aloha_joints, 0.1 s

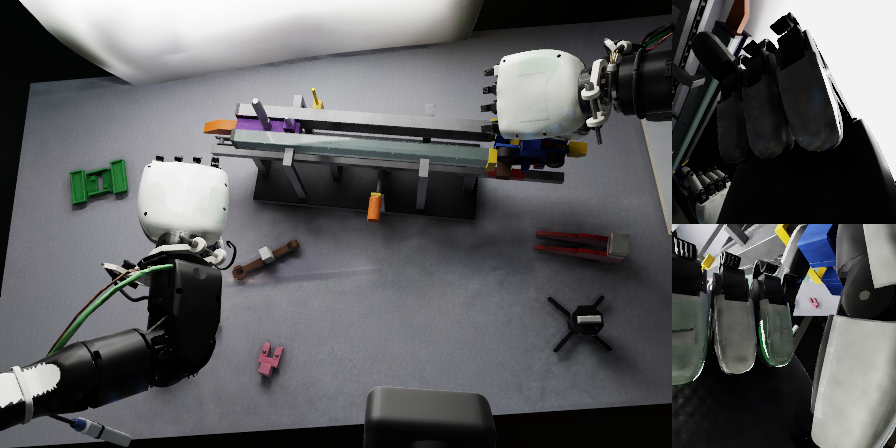R joints -5 -60 84 -118 57 12, 482 -127 169, -35 0 -94, -9 -99 4, 21, tips 48 96 68, 50 50 73, 23 76 8, 36 74 -7, 49 74 -22. L joints 41 -30 20 -70 -66 128, 344 275 179, 31 -21 -93, 95 11 29, 29, tips 27 -107 64, 26 -52 66, 13 -81 2, 28 -79 -10, 44 -78 -23. Camera 142 22 852, 28 12 -95, 7 -99 -11
[0.711, -0.519, 0.346, -1.228, -1.151, 2.228, 0.30, 0.027, -0.107, 0.064, 0.026, -0.052, 0.066, 0.013, -0.081, 0.002, 0.028, -0.079, -0.010, 0.044, -0.078, -0.023, -0.087, -1.044, 1.467, -2.055, 0.998, 0.202, 0.22, 0.048, 0.096, 0.068, 0.050, 0.050, 0.073, 0.023, 0.076, 0.008, 0.036, 0.074, -0.007, 0.049, 0.074, -0.022]

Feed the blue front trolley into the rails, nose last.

[0.711, -0.519, 0.346, -1.228, -1.151, 2.228, 0.36, 0.027, -0.106, 0.064, 0.026, -0.052, 0.066, 0.013, -0.081, 0.003, 0.028, -0.079, -0.010, 0.044, -0.078, -0.023, -0.081, -1.069, 1.458, -2.045, 0.983, 0.202, 0.00, 0.048, 0.096, 0.068, 0.050, 0.050, 0.073, 0.023, 0.076, 0.008, 0.036, 0.074, -0.007, 0.049, 0.074, -0.022]
